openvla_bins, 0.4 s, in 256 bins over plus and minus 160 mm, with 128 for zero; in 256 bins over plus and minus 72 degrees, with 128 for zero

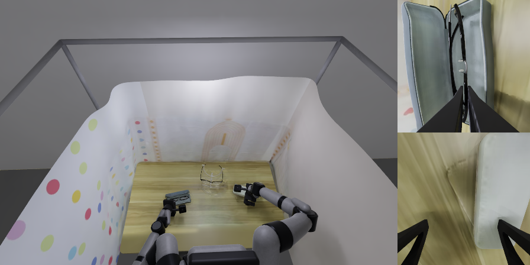R 323 427 1238, -5 63 77, 28 -74 62, 89. L -163 449 1231, 21 -11 97, 8 99 10, 6. Camera 1277, 1 -64 -77

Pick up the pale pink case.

128 131 129 128 128 128 255 126 126 129 119 129 126 0
